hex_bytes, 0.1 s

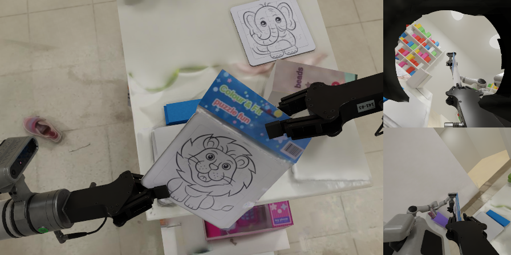R 99 478 160, -93 31 -19, 6 66 75, 30. L -38 567 94, 96 -25 14, -6 -66 -75, 3. Camera 749, 0 95 30, 100 0 0

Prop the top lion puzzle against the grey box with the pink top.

800800800800800800959800800800800800800FFF
